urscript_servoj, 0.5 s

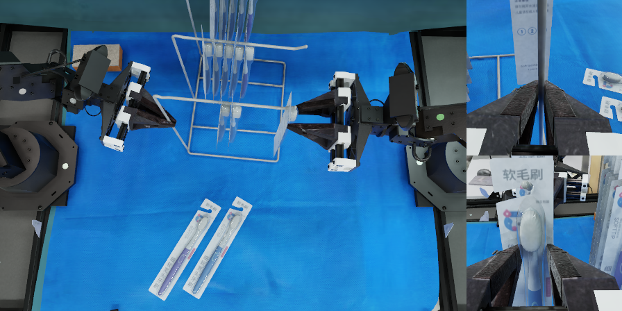R joints -2 -20 58 4 -37 -3, 24 -73 250, 8 100 -3, 100 -8 -1, 19. L joints 34 -20 63 73 -50 -49, 44 135 179, -26 -93 -26, -97 26 2, 2. Camera -162 28 768, 24 -1 -97, 0 -100 1
servoj([-0.0356, -0.3501, 1.0109, 0.0637, -0.6457, -0.0470]) # right
rq_move(178) # right
servoj([0.5922, -0.3514, 1.0915, 1.2690, -0.8738, -0.8503]) # left
rq_move(246) # left

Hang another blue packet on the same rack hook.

servoj([-0.0408, -0.2375, 0.9365, 0.0596, -0.6819, -0.0383]) # right
rq_move(235) # right
rq_move(255) # left
